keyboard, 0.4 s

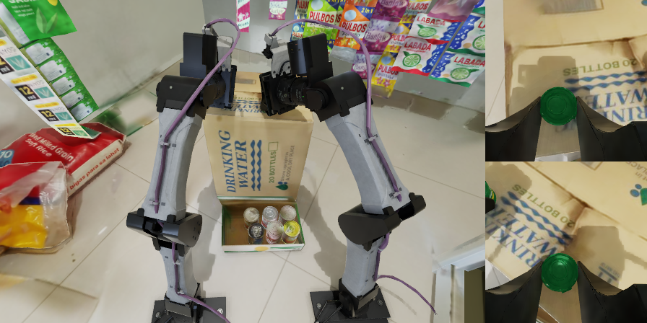R 61 391 515, -44 49 76, 87 1 50, 34. L -58 384 537, 21 47 86, 97 1 -24, 33. Camera 797, -2 78 63, 100 2 0

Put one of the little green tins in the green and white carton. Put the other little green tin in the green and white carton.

R> d2 r12 s3 i2 j1 x10 L> r12 s3 i2 x10
